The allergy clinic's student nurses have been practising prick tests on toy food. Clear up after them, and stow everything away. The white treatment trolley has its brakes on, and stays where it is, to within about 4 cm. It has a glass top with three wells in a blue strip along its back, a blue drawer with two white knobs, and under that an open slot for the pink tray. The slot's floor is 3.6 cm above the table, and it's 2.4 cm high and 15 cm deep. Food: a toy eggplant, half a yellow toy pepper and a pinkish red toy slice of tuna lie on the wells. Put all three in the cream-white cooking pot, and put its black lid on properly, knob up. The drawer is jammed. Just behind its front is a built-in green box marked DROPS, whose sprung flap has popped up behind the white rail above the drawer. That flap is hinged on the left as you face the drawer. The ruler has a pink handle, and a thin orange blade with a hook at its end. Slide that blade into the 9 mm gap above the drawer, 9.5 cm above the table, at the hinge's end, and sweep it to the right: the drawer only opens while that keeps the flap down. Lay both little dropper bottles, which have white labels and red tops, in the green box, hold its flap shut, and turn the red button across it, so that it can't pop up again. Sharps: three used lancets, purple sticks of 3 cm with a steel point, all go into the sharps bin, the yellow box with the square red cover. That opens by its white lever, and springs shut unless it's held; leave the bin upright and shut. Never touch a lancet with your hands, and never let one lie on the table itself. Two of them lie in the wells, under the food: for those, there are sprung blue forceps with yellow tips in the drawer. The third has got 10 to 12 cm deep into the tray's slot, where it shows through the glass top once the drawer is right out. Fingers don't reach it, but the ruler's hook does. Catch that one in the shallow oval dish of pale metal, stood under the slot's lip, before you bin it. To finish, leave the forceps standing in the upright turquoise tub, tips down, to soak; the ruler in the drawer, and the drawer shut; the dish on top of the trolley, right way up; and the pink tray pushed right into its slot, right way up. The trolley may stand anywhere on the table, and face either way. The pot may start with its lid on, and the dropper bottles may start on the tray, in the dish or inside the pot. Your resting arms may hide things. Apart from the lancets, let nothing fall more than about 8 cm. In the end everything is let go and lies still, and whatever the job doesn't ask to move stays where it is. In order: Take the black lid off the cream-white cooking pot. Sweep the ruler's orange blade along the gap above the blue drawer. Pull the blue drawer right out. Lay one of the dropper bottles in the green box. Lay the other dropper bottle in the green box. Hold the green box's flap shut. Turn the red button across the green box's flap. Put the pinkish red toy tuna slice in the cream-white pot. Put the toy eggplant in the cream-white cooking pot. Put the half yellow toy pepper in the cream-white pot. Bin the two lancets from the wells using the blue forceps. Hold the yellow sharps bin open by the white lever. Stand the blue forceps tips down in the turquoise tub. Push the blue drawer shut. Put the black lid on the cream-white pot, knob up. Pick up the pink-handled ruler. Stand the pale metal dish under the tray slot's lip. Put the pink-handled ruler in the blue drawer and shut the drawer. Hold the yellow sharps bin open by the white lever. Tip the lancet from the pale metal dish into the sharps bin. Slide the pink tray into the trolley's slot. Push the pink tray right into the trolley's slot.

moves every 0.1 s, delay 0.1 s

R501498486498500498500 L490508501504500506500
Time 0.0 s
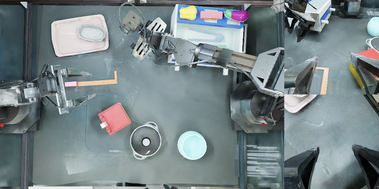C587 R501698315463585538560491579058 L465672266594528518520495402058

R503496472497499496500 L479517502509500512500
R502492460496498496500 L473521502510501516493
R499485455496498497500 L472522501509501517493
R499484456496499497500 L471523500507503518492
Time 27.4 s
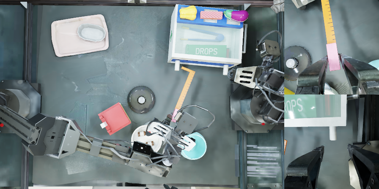C587 R586684277484594531597520490041 L533687241528576558587505451017

hold
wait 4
L498500502501502500490
L495501504502503500490
L495495505503505499490
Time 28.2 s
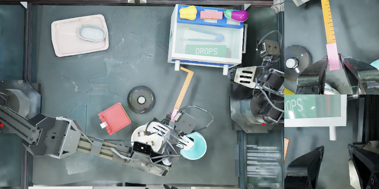C587 R586684277483594531597520490041 L531692241527576559586509450017

L496487505503505498490
L496485506502505497490
L496486505502505497490
L498486504501504497490
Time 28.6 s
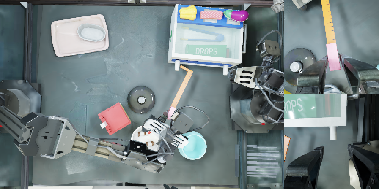C587 R586684277483594531597520490041 L529692243530574560582512444017

L498487504501503497490
L497487505502504497490
L498487504501503497490
L498487504501503497490
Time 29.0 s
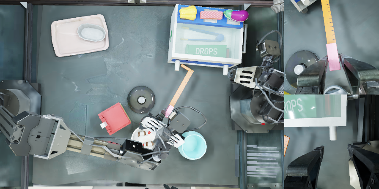C587 R586684277483594531597520490041 L528692245533572561580513441017

L497487505502504497490
L498488504502503498490
L500487502
L501488500
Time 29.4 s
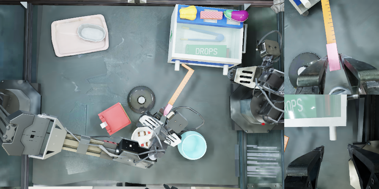C587 R586684277483594531597520490041 L527692246535570562577515439017

L501487500499500497490
L502486501499500497490
L502486500499500497490
L502489500
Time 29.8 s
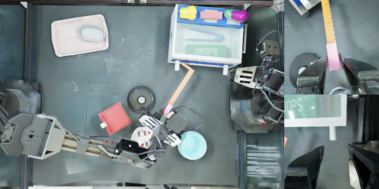C587 R586684277484594531597520490041 L527691246536570561577514438017

L501495501
hold
hold
hold
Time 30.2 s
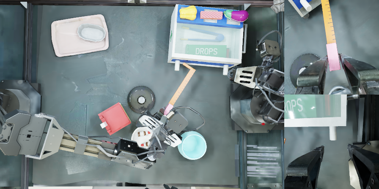C587 R586684277484594531597520490041 L527689246537570561578513438017

hold
L497500501
L494499502
L492499503
L492500503
L491500503
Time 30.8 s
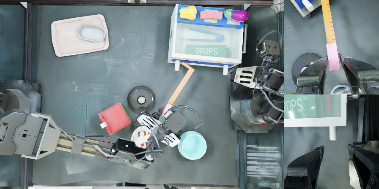C587 R586684277484594531597520490041 L525688246537570561578512438017

L491501504
L494502503
L497502502
L499502501
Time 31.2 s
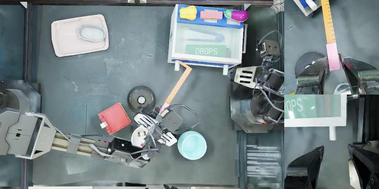C587 R586684277484594531597520490041 L523688247537570561577512438017

hold
L499503501
L499502501
L499502501
L499502501
L499502500
L499502501
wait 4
R497510504 L501500504
R494521507499499500500 L501500506
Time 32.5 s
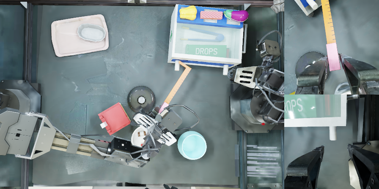C587 R585685278483594531597521491041 L523688247537570561578513438017

R494528510 L501500511
R495529510499501501500 L501500516
R496527508 L501498521
R497524507 L502497522
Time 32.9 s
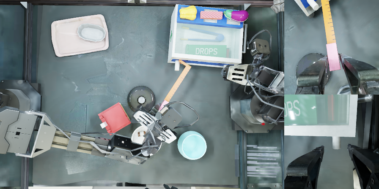C587 R582694281482594530597522491041 L523689250537570561578513438017

R499517505 L501498517
R501508503 L501498515
R502504501 L501498514
R503503500 L501497514
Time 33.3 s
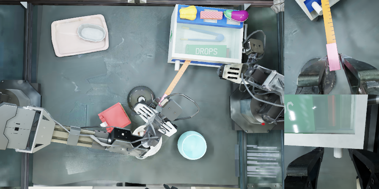C587 R581697282481594530597522491041 L523689255537570561578513438017

R503503500 L500497512
R503502500 L500497510
R502500501 L501498510
L501498511
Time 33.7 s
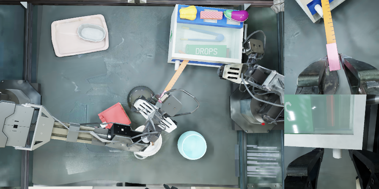C587 R582698282482594530597522491041 L523689258537570561578512438017

R500499500 L500499512
R500499500 L500498512
R499498500 L500498508
L501498505
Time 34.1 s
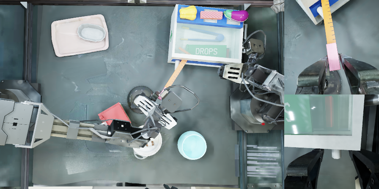C587 R582698282482594530597521491041 L523689261537570561578512438017

L501498503
R498498500 L500499504
R498498501 L501498504
R498498501 L501498503
R498498501 L501498503
